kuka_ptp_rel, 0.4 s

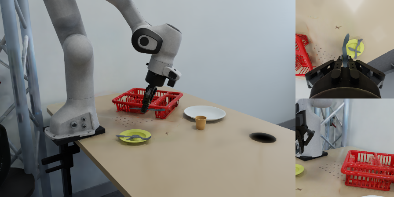R joints -19 -17 -29 -164 -11 129 -33, 185 -192 117, -24 23 -94, -75 -66 3, 16. Camera -446 -1062 480, 57 77 -29, 80 -60 0

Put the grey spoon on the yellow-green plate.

PTP_REL {A1 -0.39, A2 6.43, A3 -3.50, A4 -2.88, A5 -0.32, A6 9.24, A7 -2.31}
GRIP(0.0)
